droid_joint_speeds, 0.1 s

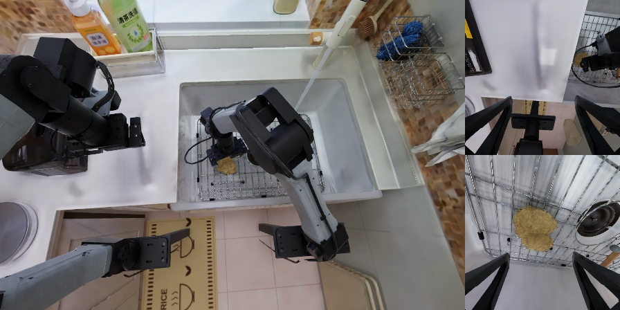R joints 35 144 86 -43 -3 16, 296 -34 -140, -18 -7 -98, 33 -95 1, 97. L joints -6 83 73 -76 -1 -12, 256 228 156, 7 1 -100, 11 -99 0, 96. Camera 77 -12 583, 31 -5 -95, -7 -100 3

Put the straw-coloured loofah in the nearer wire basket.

[0.00, -0.01, -0.02, 0.02, 0.01, 0.00, 0.00, 0.00, 0.00, 0.00, 0.00, 0.00, 0.00, 0.02]
